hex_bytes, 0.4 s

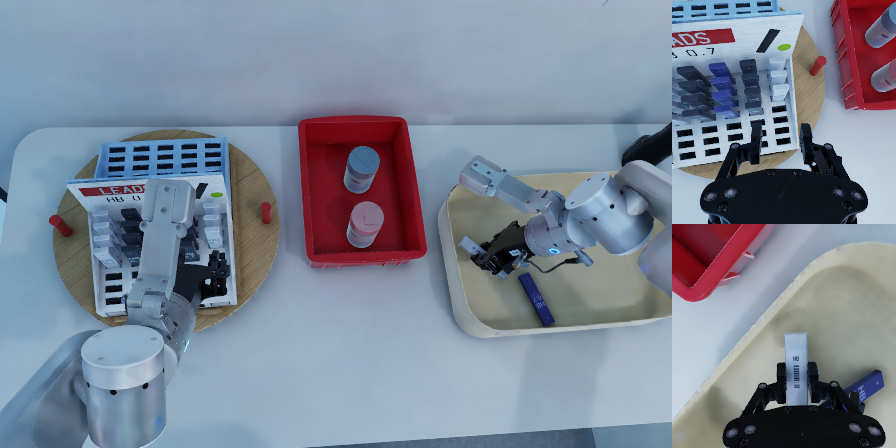R 312 815 272, -23 96 13, 64 5 77, 19. L -104 663 201, 6 76 65, 100 -4 -4, 34. Camera 868, 9 93 36, 100 -10 0

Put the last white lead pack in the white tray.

8DE7785B18978BD6F2EBB7B59317D36ED8B08D07D8
